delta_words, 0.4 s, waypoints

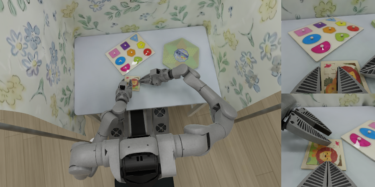R -14 1252 473, -79 61 3, 3 -1 100, 0. L -106 1239 470, 7 61 79, 100 0 -9, 37. Camera 1272, -1 96 29, 100 1 0

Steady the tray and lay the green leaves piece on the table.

R right 1 down 4 near 2 tipaway 0 L right 7 down 4 away 2 tipnear 1 cw 2 tipright 6 close 12
